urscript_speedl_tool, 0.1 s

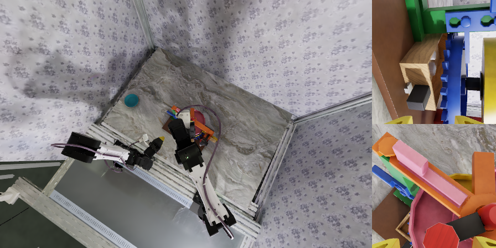R -10 674 158, -2 75 66, 100 -2 5, 43. L -142 864 106, 62 24 75, 22 -97 13, 24. Camera 942, 0 97 23, 100 0 0

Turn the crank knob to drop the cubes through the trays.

speedl(in_tool([-0.040, 0.040, -0.114, 0.13, 0.14, 0.36]), a=5) # right
rq_move(135) # right
speedl(in_tool([0.000, 0.000, 0.000, 0.00, 0.00, 0.00]), a=5) # left
rq_move(192) # left
